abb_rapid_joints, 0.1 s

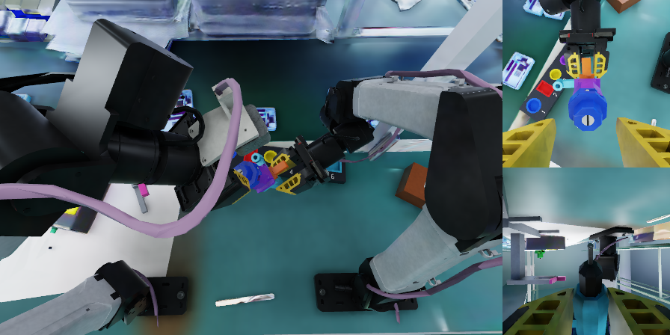R joints 8 105 61 -75 -59 57, 207 -57 115, -37 82 -45, -91 -41 0, 26. L joints -40 61 69 -61 16 21, 173 25 259, 26 -58 -77, -91 -41 0, 49. Camera 22 2 590, 41 -1 -91, -2 -100 0
T_ROB_R: MoveAbsJ [8.2,105.1,61.2,-75.3,-59.3,57.2], vmax, fine, tool0;
T_ROB_R: g_MoveTo 26.0;
T_ROB_L: MoveAbsJ [-40.0,61.0,68.6,-61.2,16.5,20.6], vmax, fine, tool0;
T_ROB_L: g_MoveTo 49.0;

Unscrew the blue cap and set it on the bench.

T_ROB_R: MoveAbsJ [8.3,105.1,61.2,-75.8,-59.8,57.4], vmax, fine, tool0;
T_ROB_R: g_MoveTo 5.2;
T_ROB_L: g_MoveTo 49.8;
